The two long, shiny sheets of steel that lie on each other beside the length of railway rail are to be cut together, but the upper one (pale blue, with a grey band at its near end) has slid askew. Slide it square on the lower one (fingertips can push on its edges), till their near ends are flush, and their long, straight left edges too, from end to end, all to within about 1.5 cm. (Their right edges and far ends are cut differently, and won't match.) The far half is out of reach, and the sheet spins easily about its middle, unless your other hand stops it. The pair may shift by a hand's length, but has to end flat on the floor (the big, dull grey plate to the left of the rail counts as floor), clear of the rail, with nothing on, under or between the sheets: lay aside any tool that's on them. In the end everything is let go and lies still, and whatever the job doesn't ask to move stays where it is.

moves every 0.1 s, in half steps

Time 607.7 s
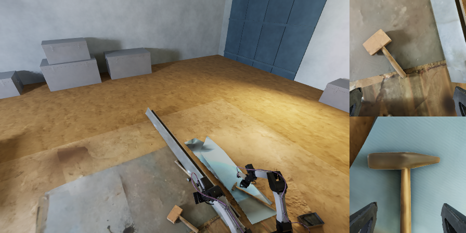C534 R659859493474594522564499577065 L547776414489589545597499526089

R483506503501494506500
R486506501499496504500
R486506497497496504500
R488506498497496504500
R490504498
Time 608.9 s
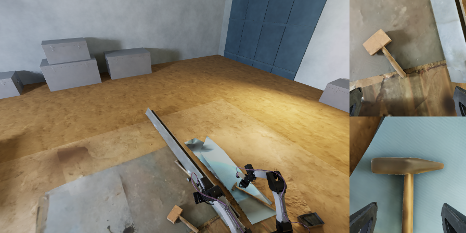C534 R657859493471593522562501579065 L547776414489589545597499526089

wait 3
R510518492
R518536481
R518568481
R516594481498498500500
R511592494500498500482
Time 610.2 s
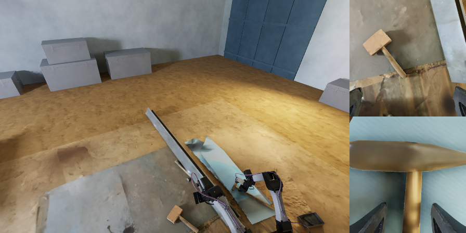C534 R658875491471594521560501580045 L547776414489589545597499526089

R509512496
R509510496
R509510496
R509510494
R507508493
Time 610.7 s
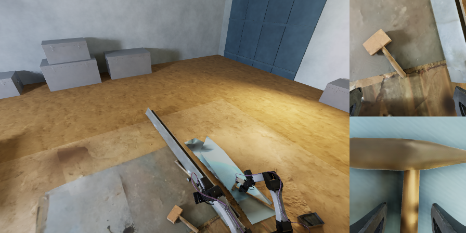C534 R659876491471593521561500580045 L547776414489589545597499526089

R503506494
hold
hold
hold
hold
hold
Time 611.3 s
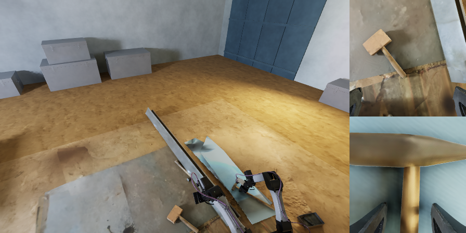C534 R659877490472594521561501579045 L547776414489589545597499526089

R500500498500500500460
R500500498500500500460
R500498500500500500476
R498498498500498502483
R498498498500498500483
R498498498500498500483
R498478498
R500458498
R516428503500500500490
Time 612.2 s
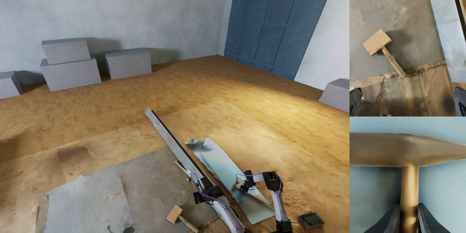C534 R659877490472594521561501579018 L547776414489589545597499526089

R529398509
R570382527502514500490
R605374556510526502490
R632382586518536503490
R642390602524538502490
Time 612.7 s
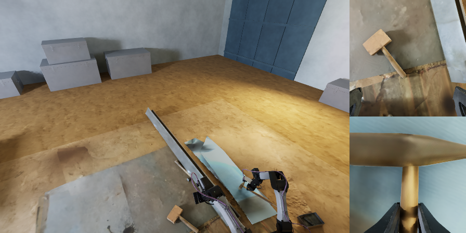C534 R678870489475596515571507570018 L547776414489589545597499526089

R641400604524538500490
R636416597522536500490
R638436589516536499490
R639460581512536500490
R639478573508538500490
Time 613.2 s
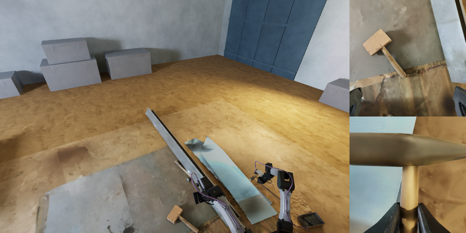C534 R704863502480595526584503553018 L547776414489589545597499526089

R642482569508540500490
R641494571511538498490
R639504573513536496490
R604522564513524496490
R572538552511514496490
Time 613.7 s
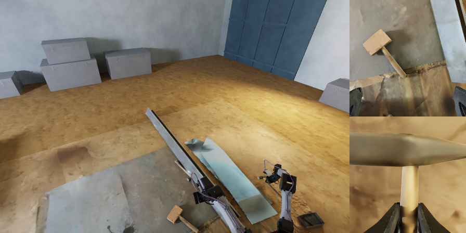C534 R733876510486595529595504532018 L547776414489589545597499526089

R538532538511508498490
R513520539513504496490
R508492544515502495490
R510496545515502495490
R510496545515502495490
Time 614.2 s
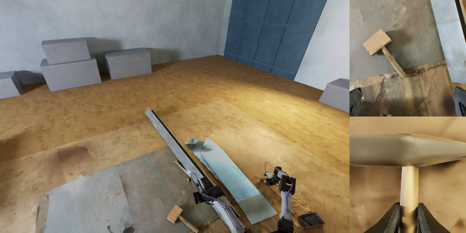C534 R735883509486595527595505531018 L547776414489589545597499526089

R508496544517502495490
R508494542517502495490
R508494542517502495490
R508494542517502495490
R508494542517502495490
R508494542517502495490
R509494540515502495490
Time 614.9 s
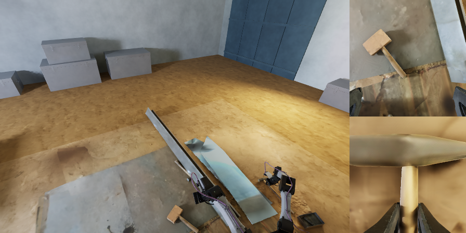C534 R735884510487595528595504530018 L547776414489589545597499526089

R507492536513502496490
R507488530513500496490
R507490528511500496490
R505490525511500496490
R505490525511500496490
R505490525511500496490
R505490525511500496490
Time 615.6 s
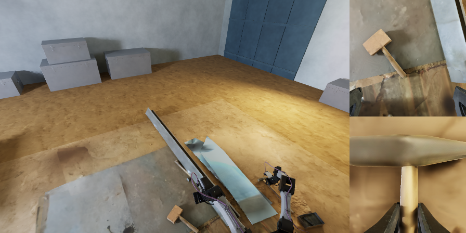C534 R735884511487595529595504530018 L547776414489589545597499526089

R506490523511500496490
R504490521509500496490
R505490519509500496490
R503490515507500497490
R501492504
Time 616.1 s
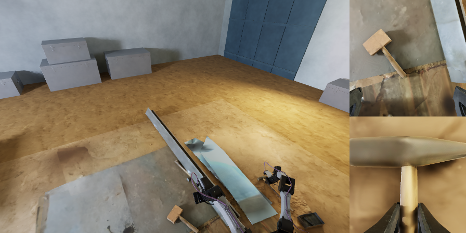C534 R736884515488593534595501530018 L547776414489589545597499526089

R501492496
R500492490
R498494487
R498494487
R498494487
R498494487
R498494489
R498494489
R498494489
R498494489494500501532 L530506504500504500500
R498494489494500501532 L560512505498508500500
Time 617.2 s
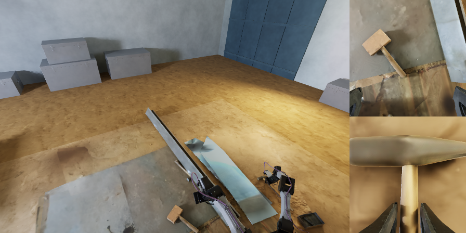C534 R736884515488593535595501530035 L549777415490589545597499523089

R500494492496500501526 L608524508498512500500
R502496498 L635528507498510502500
R504498503 L647534507500508502500
R504500503 L643536510500502500500
R504482503 L634544513502496500500
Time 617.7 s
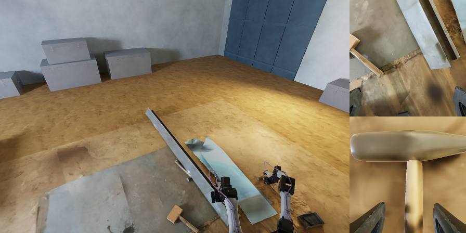C534 R735883514488594533595502530049 L582784416499591542600500502089

R504462503 L631546516502496500500
R497432506 L632558521502496502500
R491410506 L634562525502496502500
R466414510505498505500 L634570525502498500500
R439428511508496512500 L632572525502500500500
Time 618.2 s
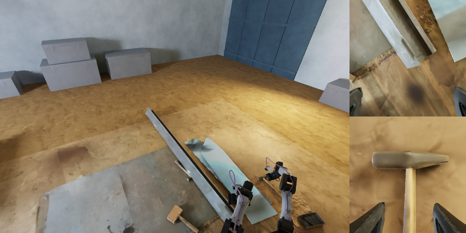C534 R735867517488592537595500531049 L613798417502592538600502492089

R412460514510496520506 L630580524504502499500
R396482521514496525506 L630588522504504499500
R392496531517496528514 L627598520504506499500
R395496537521496528511 L623606519502508498500
R398492544525498527517 L615616517502510498500
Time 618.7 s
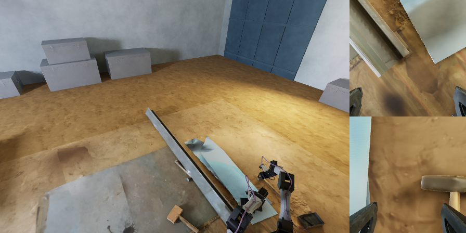C534 R715864518474588541593512535067 L639818418504593536598502482089

R399488548527498528511 L607624516503512496500
R401490551529498528516 L596636510503512496500
R399494552531498528511 L588642506503514496500
R401504551531498528509 L577650504501514496500
R401510549529498528500 L567656500501516494500
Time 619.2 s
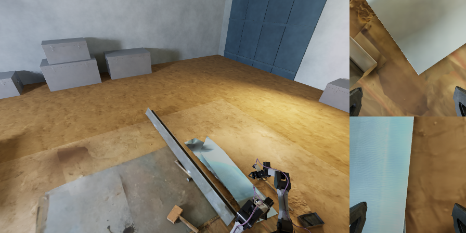C534 R695865524460577550589521539088 L656847418507594533596503472089

R414514549527498521500 L551644499501512494500
R425530541519500516500 L539632497503508494500
R449548525510502510500 L529596499503504494500
R466568510503502507500 L520570500505504495500
R484572497497504506500 L512538502503502494500
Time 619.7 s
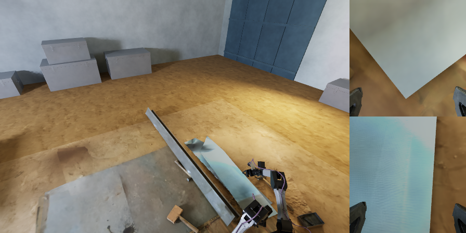C534 R683862531454567558587522544088 L660868417509594533595502468089

R495564493495504505500 L506522501
R497554493 L500514498
R497550493 L497514495
R498552491 L491516492
R498552491 L489518492497500506500
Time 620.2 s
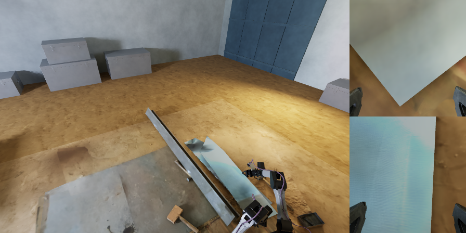C534 R683864532454567559588523543088 L663869418513593535595499468089

R496548489 L489516492497500506500
R498532491 L491514492
R498510498 L495506495
R499496504
R499494504
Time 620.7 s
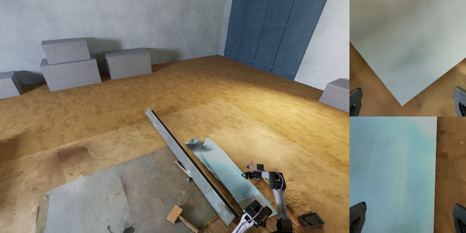C534 R683871530454568557588525541088 L662871417511593534595500468089

R500496502
hold
hold
hold
hold
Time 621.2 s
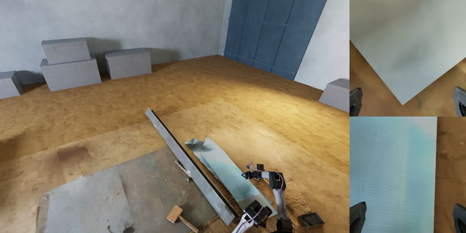C534 R683870530454567558588525541088 L661871417511594533595501468089

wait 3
R502508502 L504508503
R503518505497500504500 L506518503
R503526507 L507524503
R505532505 L513524507
R506532501 L520514514505500495500
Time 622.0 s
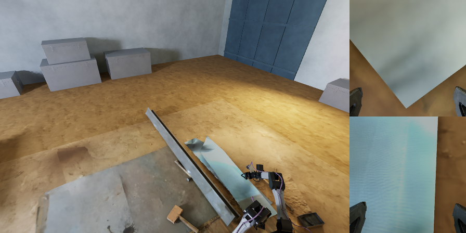C534 R682874531453567557587526542088 L660876415507595531595503468089

R507528503 L527506519505500493500
R507520507 L528500526505500493500
R507518507 L527498529505500493500
R505514505 L521500530505500495500
R505514505 L515500529503500494500
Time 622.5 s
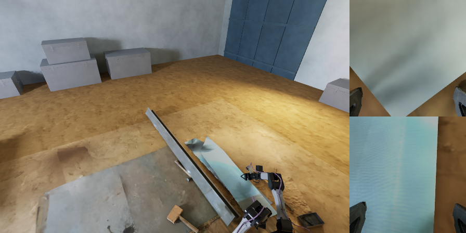C534 R682877531452568556587527542088 L663877417509594533595502468089

R504512509 L513500531
R504510511 L509502536
R502510513 L509502540
R502510511 L509502540502498498500
R500508510 L508500546
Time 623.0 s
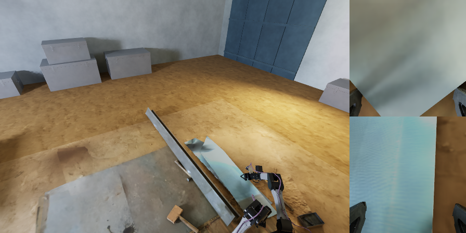C534 R682879532452567557587527542088 L664877420510594531594501467089

R499506508 L506502554504496499500
R499504508 L503502562507494497500
R494506509 L500502565507494497500
R492506509 L497502569508492500500
R488510508 L495502570508492500500
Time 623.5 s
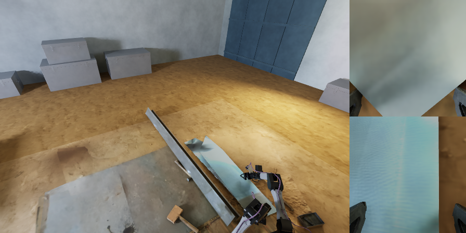C534 R682878534452566558587526542088 L667877425511595529594499466090

R487510506 L493502572510490500500
R500500500500500500500 L500500500500500500500
R500500500 L500500500
hold
L493500503
R507504493 L493500503
R511504486 L493500503
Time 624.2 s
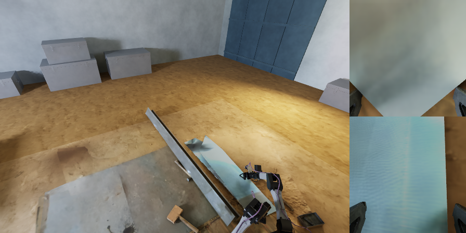C534 R680878534452566557587526543088 L667877426511595529594499466090

R515508476 L495500503502498500500
R517504473 L495502503502496500500
R516490481 L495502503
R515482486 L495502505504496501500
R510486492 L497502506506494501500
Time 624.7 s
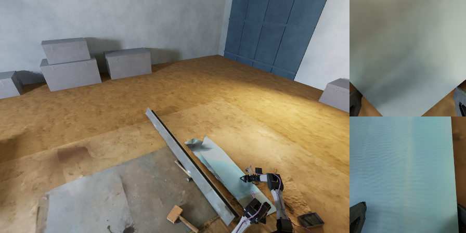C534 R681882529451566556586528542089 L667878426511595529594499467090

R505488497 L497502507506494501500
R498488500 L496502511506492501500
R496490501 L495502515508492501500
R493490507501500496500 L497502518508490501500
R486490510 L496502522510490502500
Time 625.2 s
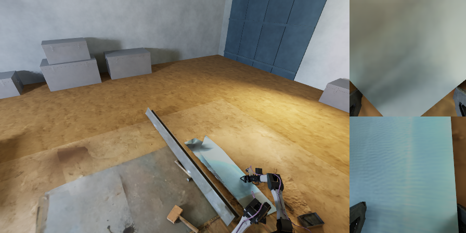C534 R681882529450565557586528542089 L667877426511595529594499467090

R483490513 L497502526510488502500
R478488518501498496500 L499502528510488500500
R474488521503496496500 L498502532510488500500
R469490523504494499500 L497502536510490502500
R467492522506492501500 L499502540510490502500
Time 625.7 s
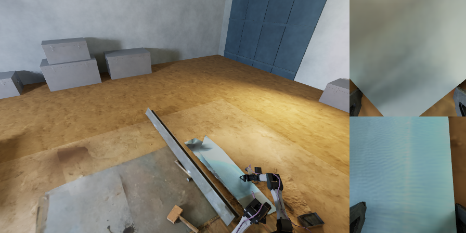C534 R680882531452567557587527541089 L667877426511595530595499469090

R463496522506492503500 L498504544510490502500
R462496519506490503500 L495504546508490500500
R459498515503490505500 L491504547508490500500
R457498512503490505500 L491504549508490501500
R453500512503488505500 L490504551508490501500
